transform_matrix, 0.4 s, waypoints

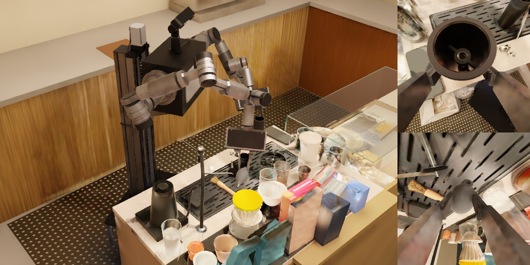R 481 -247 60, 7 -37 -93, 98 19 0, 30. L 461 64 77, 39 -45 -81, -75 -66 0, 52. Base. Camera 837 -1678 1252, -30 77 -56, 93 36 0
right matrix: -0.177 0.981 0.074 0.481 0.908 0.192 -0.372 -0.247 -0.379 0.001 -0.925 0.060; gripper: 0.030
left matrix: 0.528 -0.754 0.392 0.461 -0.608 -0.657 -0.445 0.064 0.593 -0.003 -0.805 0.077; gripper: 0.052
base: 0.000 0.000 0.000

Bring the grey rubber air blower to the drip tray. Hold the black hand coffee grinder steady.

right matrix: -0.183 0.980 0.074 0.481 0.897 0.197 -0.395 -0.245 -0.402 -0.006 -0.916 0.035; gripper: 0.019
left matrix: 0.527 -0.754 0.392 0.461 -0.608 -0.657 -0.445 0.064 0.593 -0.004 -0.805 0.077; gripper: 0.011
